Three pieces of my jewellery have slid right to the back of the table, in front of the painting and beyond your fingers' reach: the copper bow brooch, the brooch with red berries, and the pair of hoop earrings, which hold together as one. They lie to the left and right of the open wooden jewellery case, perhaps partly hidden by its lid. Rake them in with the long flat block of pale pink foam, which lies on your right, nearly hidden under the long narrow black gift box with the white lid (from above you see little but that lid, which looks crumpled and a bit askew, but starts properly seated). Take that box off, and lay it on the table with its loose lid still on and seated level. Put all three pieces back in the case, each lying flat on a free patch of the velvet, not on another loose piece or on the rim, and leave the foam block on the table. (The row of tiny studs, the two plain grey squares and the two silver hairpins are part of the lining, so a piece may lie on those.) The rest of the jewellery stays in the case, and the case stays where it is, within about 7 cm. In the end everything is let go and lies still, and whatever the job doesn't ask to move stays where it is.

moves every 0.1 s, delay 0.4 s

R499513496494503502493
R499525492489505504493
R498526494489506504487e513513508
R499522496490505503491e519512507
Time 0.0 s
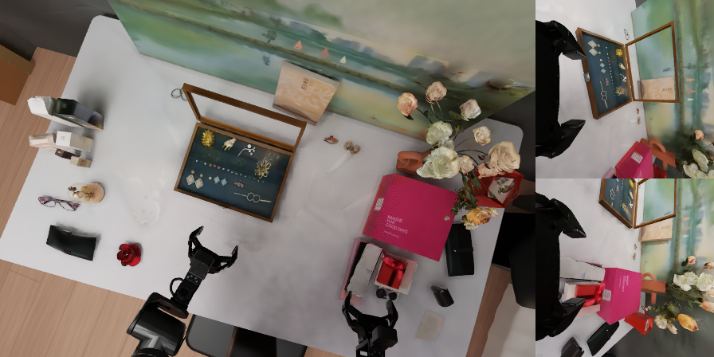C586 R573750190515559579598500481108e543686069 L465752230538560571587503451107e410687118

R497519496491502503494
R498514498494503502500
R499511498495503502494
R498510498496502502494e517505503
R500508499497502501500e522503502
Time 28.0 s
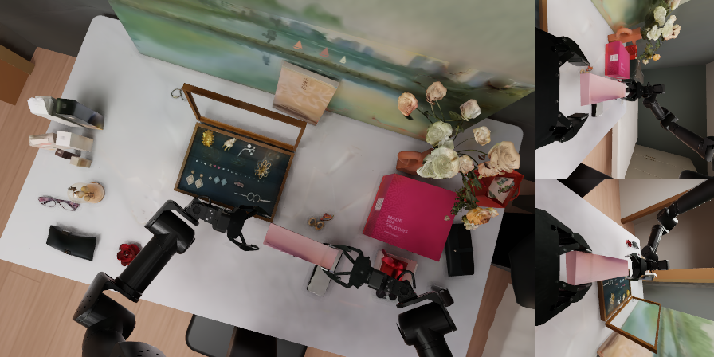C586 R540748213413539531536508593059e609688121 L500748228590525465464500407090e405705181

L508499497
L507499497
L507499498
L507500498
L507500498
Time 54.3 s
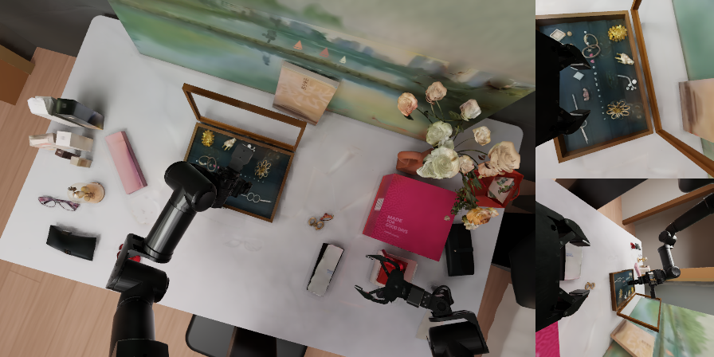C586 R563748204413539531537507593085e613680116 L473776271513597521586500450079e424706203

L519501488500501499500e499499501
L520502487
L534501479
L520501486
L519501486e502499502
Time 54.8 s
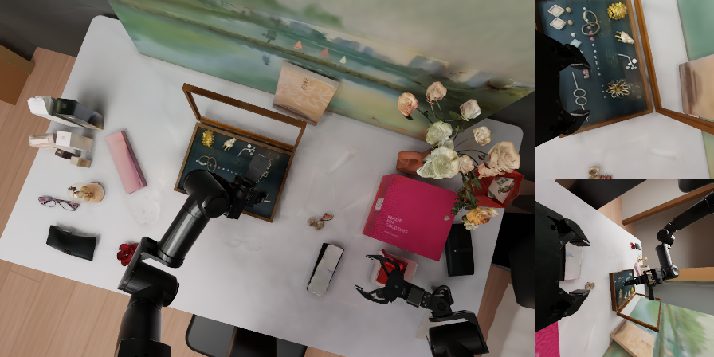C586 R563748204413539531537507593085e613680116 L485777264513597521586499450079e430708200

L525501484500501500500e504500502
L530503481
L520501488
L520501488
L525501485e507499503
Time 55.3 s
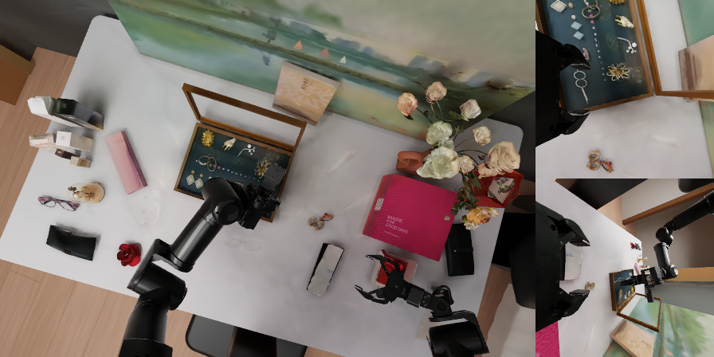C586 R563748204413539531537507593085e613680116 L497777258513597522586500449079e435710199

L533501479499501499500e509499504
L516502489
L519501488
L526501485500501500500
L534501479e516498503
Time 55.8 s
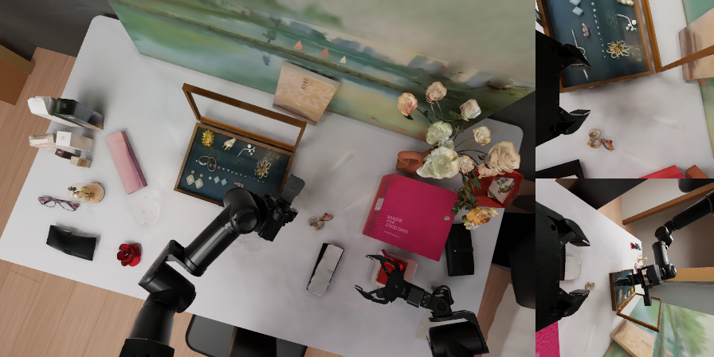C586 R563748204413539531537507593085e613680116 L510777250514597521586499448079e441711198

L519500489e505496508
L517501490
L522501488
L526501483
L520501488e510496506
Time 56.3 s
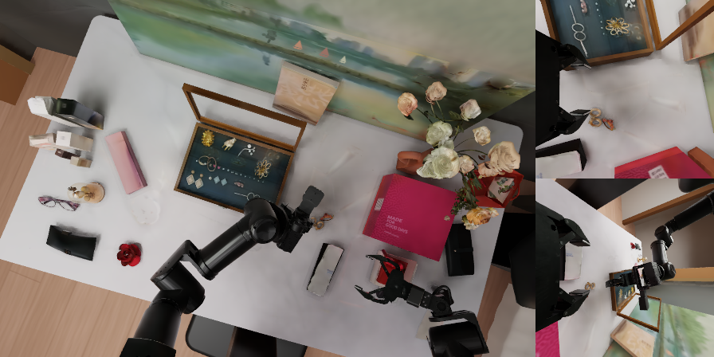C586 R563748204413539531537507593085e613680116 L523777242514597520584499446079e447711198

L510501494e501495511
L507500497
L508501496501501501500
L511500494
L508500495e503496508
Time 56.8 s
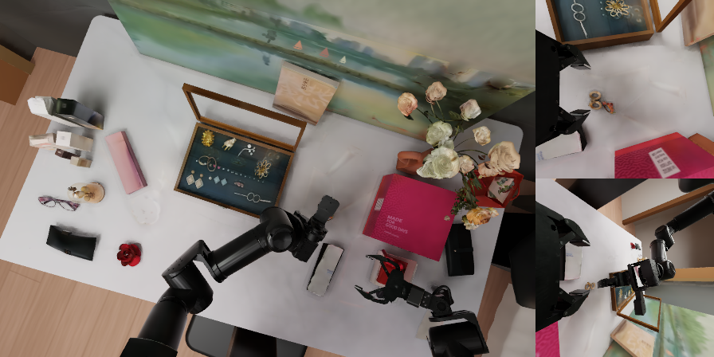C586 R563748204413539531537507593085e613680116 L533778237515597520585498447079e452710199

L507500496e500495510
L504501499
L505501498
L505500497
L505500497e501496508
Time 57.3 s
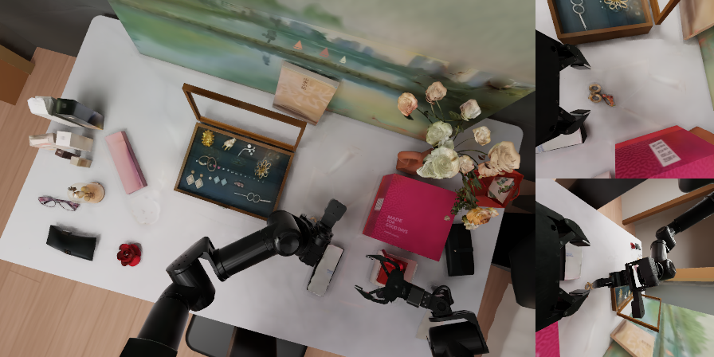C586 R563748204413539531537507593085e613680116 L537778234514597521584499446079e454709201

L503500498e499495511
hold
hold
hold
hold
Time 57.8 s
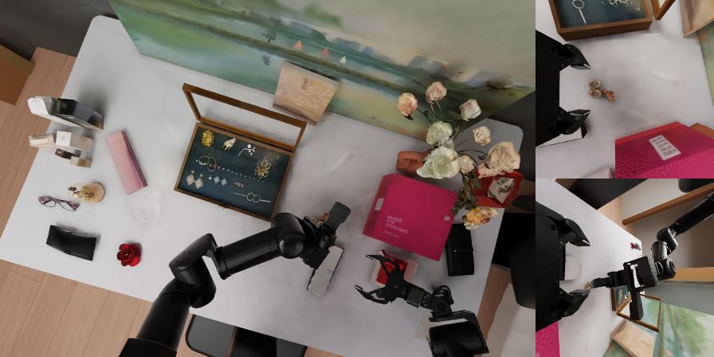C586 R563748204413539531537507593085e613680116 L539778233514597521584499446079e455708203

L501512503500500500496
L502524506
L502526505499500501495
L502523504
L502518502500500500495
L500515500e503496506
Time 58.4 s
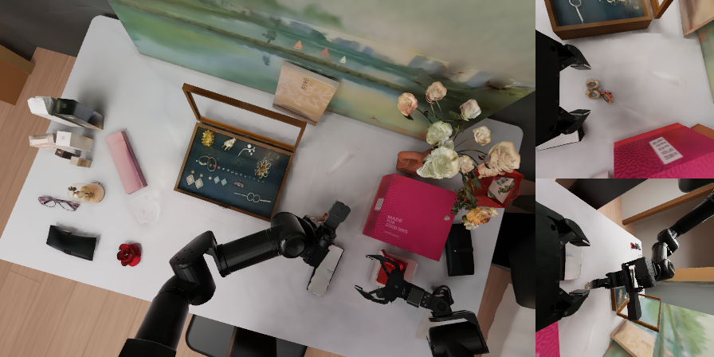C586 R563748204413539531537507593085e613680116 L540781234514597521584500446078e456707205

L500507499500500500460e501496506
L499502502501501501460
L500500500500501500460
L500500499500500500460
L500500499500500500460
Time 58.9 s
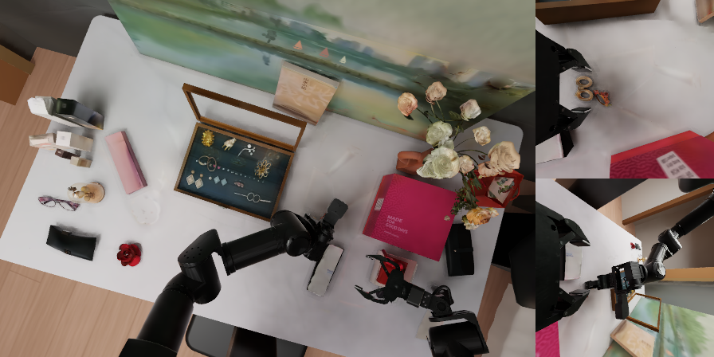C586 R563748204413539531537507593085e613680116 L540791235514597520584500446060e459705206

L501500499500500500460
L500486499
L498472500
L495467505
L491468508
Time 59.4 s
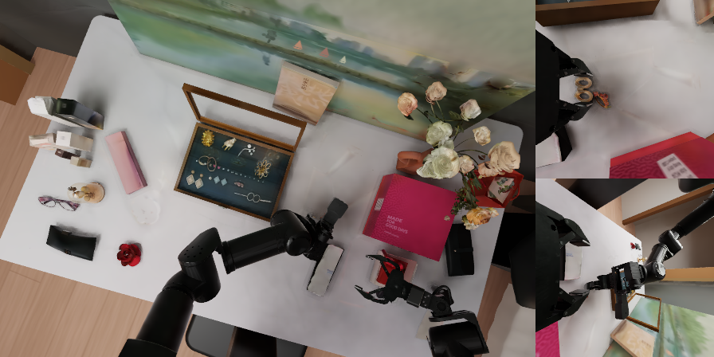C586 R563748204413539531537507593085e613680116 L540791236513597521584500446051e459705207

L494481506
L499494503
hold
hold
L486500505
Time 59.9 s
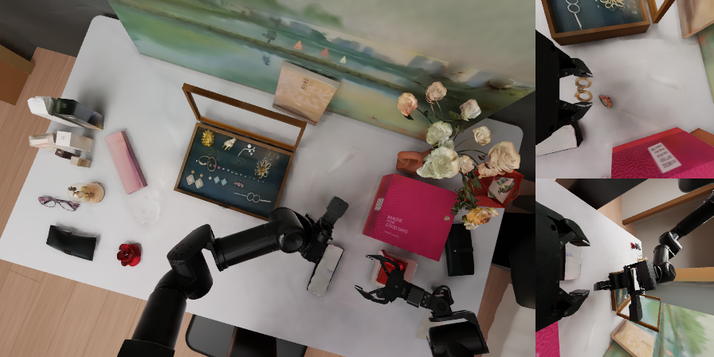C586 R563748204413539531537507593085e613680116 L537778237513597521584500446051e453705209

L472500510
L476500510
L478499508
L473499510
L467500513
L468499512
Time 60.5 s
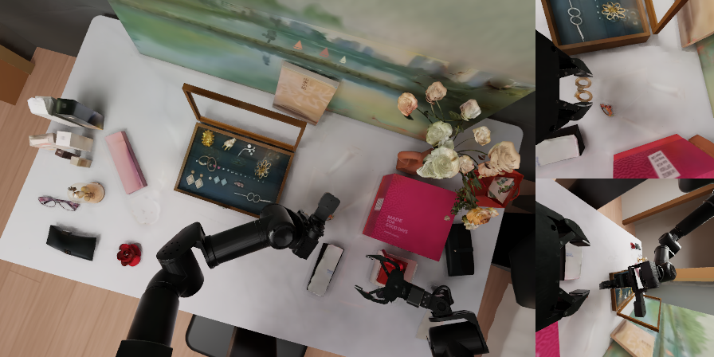C586 R563748204413539531537507593085e613680116 L529778240513597521584501446051e446704210

L467499512
L467500513
L467500513
L467499513
L467499512
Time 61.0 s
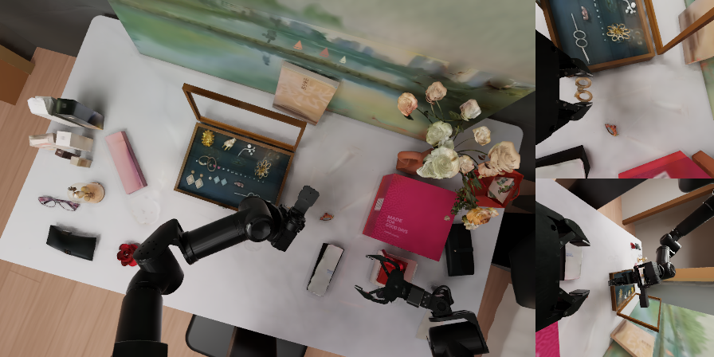C586 R563748204413539531537507593085e613680116 L514778245513597521584500446051e433703211

L468501512
L466502513
L471502512
L484511507
L494521502
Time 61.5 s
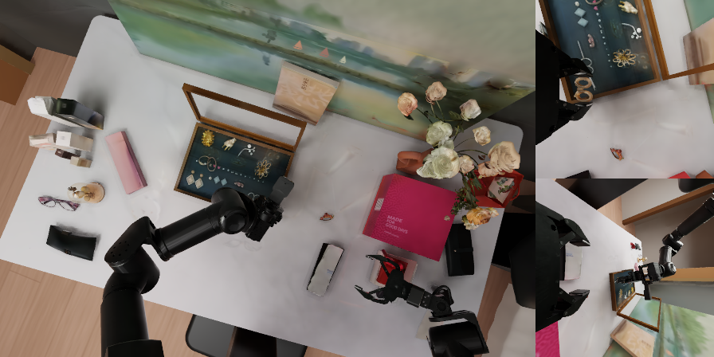C586 R563748204413539531537507593085e613680116 L499778251514597521584500446051e421699212

L497521499
L498515498e505507494
L500507499500500500516e503505495
L500503499499500499516
L500500501500500500513
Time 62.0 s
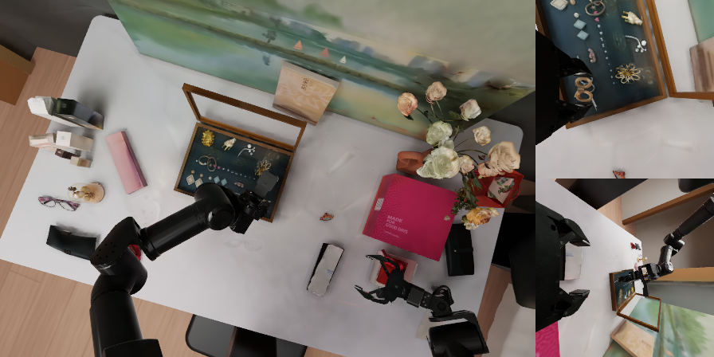C586 R563748204413539531537507593085e613680116 L489783254514597521584500446051e416697212

L499500502
hold
hold
hold
L500488501
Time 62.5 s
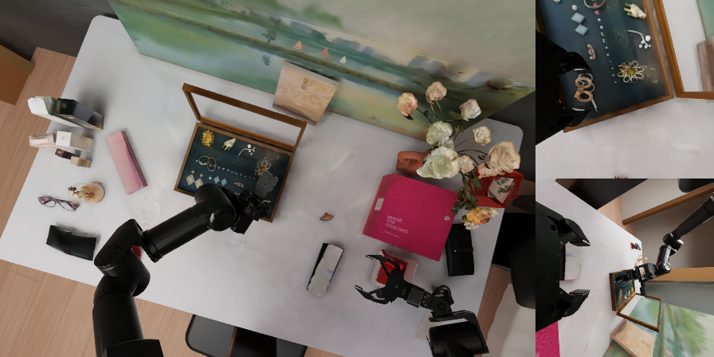C586 R563748204413539531537507593085e613680116 L489786254514597521584500445065e416698210

L500477500
L501472502
L501473502
L500484502
L500494502
hold
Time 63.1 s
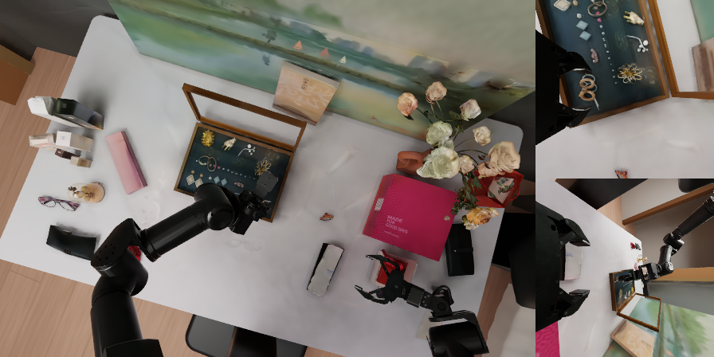C586 R563748204413539531537507593085e613680116 L489779253513597520584500446065e415697211

hold
L515500496500504499500
L529501493501508499500
L526501493500506499500
L525501493500506499500
L531501492501508499500
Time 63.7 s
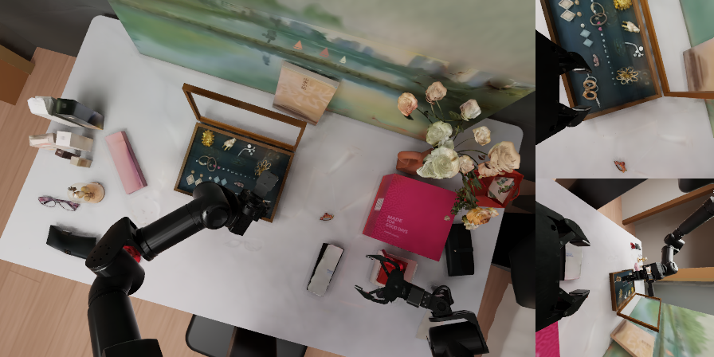C586 R563748204413539531537507593085e613680116 L490775254514597521583500445065e415696212

L537501489501510499500
L521501494500506500500
L521501495500506500493
L528502493501508500493
L537501489501510499495
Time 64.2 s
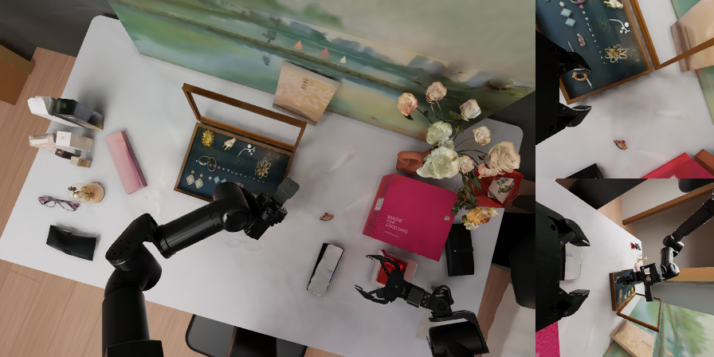C586 R563748204413539531537507593085e613680116 L505775250518596520575499434065e424698214

L536502490500509499500
L535502491500509499500e531502501
L534501491501510499500e531500501
L535501490501509499494
L532501492501508500494
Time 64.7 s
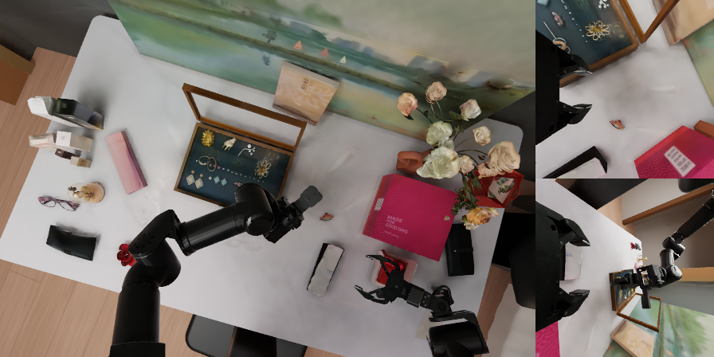C586 R563748204413539531537507593085e613680116 L520776247522596518565499424059e436699217

L528501492501507500500
L522501495501506500500
L511501497500504500500
L509501499500503500500
L510501498501503500500
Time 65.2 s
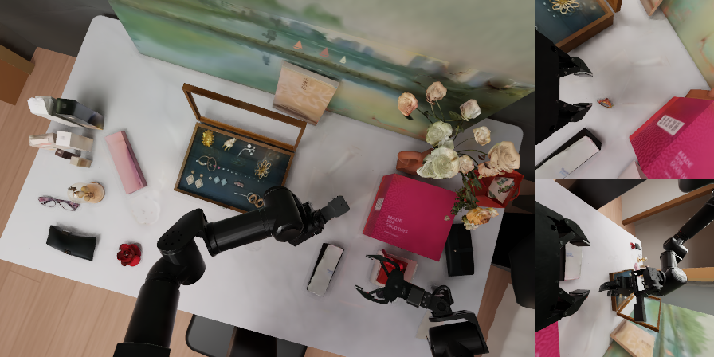C586 R563748204413539531537507593085e613680116 L537777243526595515552499415054e451698218

L512500497
L510501498500502500500
L508501499500502500500e507493505
L506500499501502500500e505493506
L505501500
